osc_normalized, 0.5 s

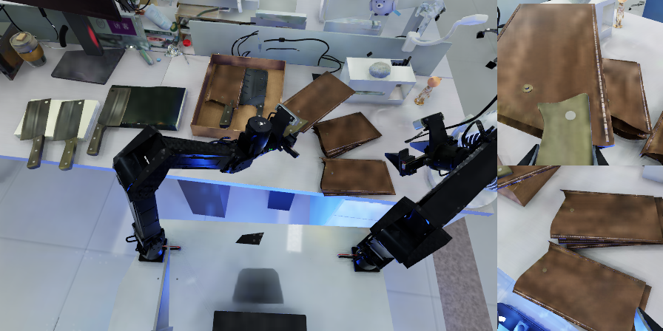R 218 -346 234, 59 45 -67, 49 -86 -14, 87. L 338 -88 148, 64 -70 -31, -74 -67 -1, 34. Camera -193 24 847, 50 2 -87, 4 -100 0

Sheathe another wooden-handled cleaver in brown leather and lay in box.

[0.000, 0.000, 0.000, 0.000, 0.000, 0.000, -1.00, 0.432, 0.339, -0.061, 0.033, 0.057, 0.632, 1.00]
